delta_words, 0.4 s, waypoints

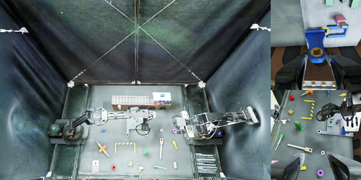R 245 943 199, -59 80 -6, -12 -1 99, 43. L 70 1129 345, 0 97 25, -100 0 -1, 30. Camera 1228, 0 90 44, 100 0 0

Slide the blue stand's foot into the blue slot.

R left 1 near 1 tipaway 0 open 1 L left 3 down 4 tipaway 0 close 12
